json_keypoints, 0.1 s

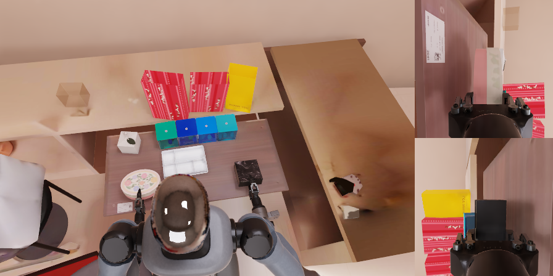R 351 -317 78, 97 10 -22, -22 -2 -97, 55. L 290 276 87, 97 9 -23, 22 2 97, 53. Camera -105 -47 1399, 48 -3 -88, -4 -100 1
{"right": {"points": [235.2, -329.3, 105.3, 359.8, -316.3, 114.8, 343.1, -317.9, 41.9]}, "left": {"points": [173.5, 265.1, 114.5, 298.0, 277.3, 122.9, 281.7, 275.6, 52.0]}}

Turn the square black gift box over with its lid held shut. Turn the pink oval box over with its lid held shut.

{"right": {"points": [237.8, -330.6, 81.9, 357.9, -318.4, 71.2, 350.4, -319.2, 38.6]}, "left": {"points": [174.3, 267.1, 87.5, 294.2, 278.9, 76.1, 287.0, 278.2, 44.7]}}
